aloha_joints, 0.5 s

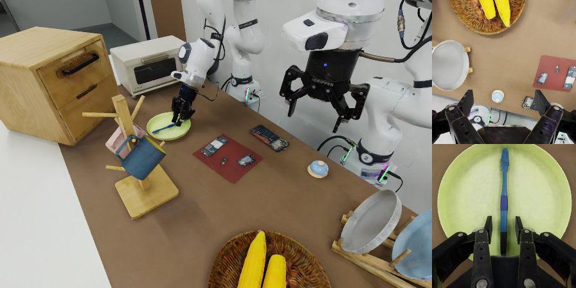R joints 0 6 12 -142 -67 172 77, 538 -201 20, 53 2 -85, 4 -100 0, 35. L joints 1 -7 -5 -99 -3 88 -19, 501 370 340, -5 -2 -100, 31 -95 0, 89. Camera 898 574 638, -44 -60 -67, -80 59 0
[0.009, -0.120, -0.094, -1.730, -0.051, 1.534, -0.335, 1.00, 0.002, 0.107, 0.208, -2.474, -1.170, 3.003, 1.347, 0.40]

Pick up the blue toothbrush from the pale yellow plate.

[0.009, -0.120, -0.094, -1.730, -0.051, 1.534, -0.335, 1.00, 0.001, 0.108, 0.198, -2.474, -1.207, 3.015, 1.378, 0.39]
